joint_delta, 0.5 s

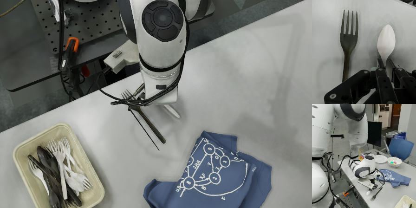R joints 11 28 2 -156 18 185 -27, 354 50 24, 0 -1 -100, -38 93 -1, 11. Camera 628 -82 808, -31 14 -94, 41 91 0

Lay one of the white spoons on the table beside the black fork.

R489515511511507502503489
